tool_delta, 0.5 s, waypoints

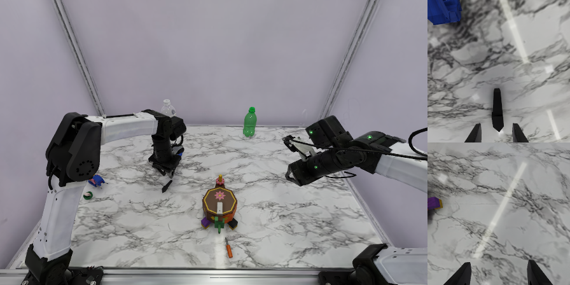R 258 481 427, -24 85 47, 89 0 46, 48. L -170 602 530, 0 100 0, 91 0 -41, 31. Camera 659, 1 64 77, 100 -1 0

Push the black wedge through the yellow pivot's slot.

R501500500500500500501 L479502491500497495501
